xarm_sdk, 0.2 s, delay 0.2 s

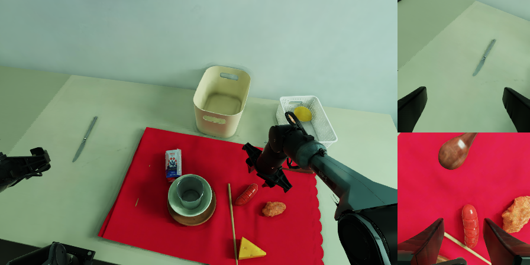R 331 -168 78, 5 6 -100, -66 -74 -8, 49. L 188 424 218, 62 41 -67, 56 -83 1, 99. Camera 5 -45 694, 59 11 -80, 18 -98 0
right.set_servo_cartesian([330.6, -168.4, 78.3, -175.6, 0.4, -41.6])
right.set_gripper_position(419)
left.set_servo_cartesian([188.1, 423.7, 218.3, 179.2, -47.9, 34.4])
left.set_gripper_position(841)

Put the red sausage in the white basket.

right.set_servo_cartesian([315.4, -163.2, 68.4, -178.4, 0.6, -39.4])
right.set_gripper_position(417)
left.set_servo_cartesian([188.1, 423.6, 218.2, 179.1, -47.9, 34.5])
left.set_gripper_position(848)
